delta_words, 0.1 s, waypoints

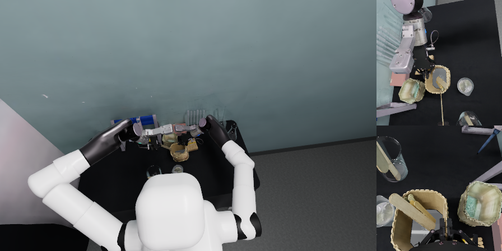R -74 1045 670, -69 73 -5, -16 -9 98, 3. L -171 851 538, 34 88 32, 20 26 -94, 1. Camera 1213, -1 79 62, 100 1 0

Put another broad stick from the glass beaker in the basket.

R near 1 tipaway 0 close 3 L right 12 down 34 away 12 tipnear 1 close 1
